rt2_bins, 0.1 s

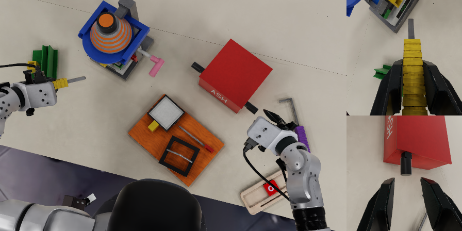R 318 -192 81, 64 45 -62, 77 -39 50, 31. L 288 308 99, 60 -35 -73, -80 -31 -51, 20. Camera 85 -28 911, 23 5 -97, 21 -98 0

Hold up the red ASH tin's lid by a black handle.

0 128 128 128 128 128 128 154 130 131 129 139 128 118 236
